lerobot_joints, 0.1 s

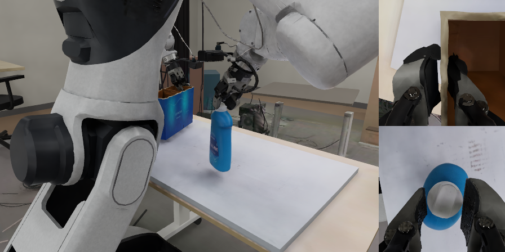R joints -101 -33 74 -139 -47 -34 61, 204 -119 217, 8 57 -82, 99 -14 0, 33. L joints 22 -37 -3 -71 40 -45 -25, 462 291 150, 14 -41 -90, -95 -33 0, 3. Camera -399 -588 416, 67 66 -33, 70 -71 0
{"right_j1.pos": -100.7, "right_j2.pos": -33.5, "right_j3.pos": 73.9, "right_j4.pos": -138.6, "right_j5.pos": -46.5, "right_j6.pos": -34.4, "right_j7.pos": 60.7, "right_grip.pos": 27, "left_j1.pos": 21.8, "left_j2.pos": -36.9, "left_j3.pos": -3.4, "left_j4.pos": -71.1, "left_j5.pos": 39.8, "left_j6.pos": -45.3, "left_j7.pos": -24.8, "left_grip.pos": 3}

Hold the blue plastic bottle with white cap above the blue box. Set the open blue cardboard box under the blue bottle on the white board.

{"right_j1.pos": -100.7, "right_j2.pos": -33.5, "right_j3.pos": 74.0, "right_j4.pos": -138.8, "right_j5.pos": -46.5, "right_j6.pos": -34.3, "right_j7.pos": 60.6, "right_grip.pos": 0, "left_j1.pos": 21.9, "left_j2.pos": -36.9, "left_j3.pos": -3.4, "left_j4.pos": -71.2, "left_j5.pos": 39.6, "left_j6.pos": -45.1, "left_j7.pos": -24.9, "left_grip.pos": 0}
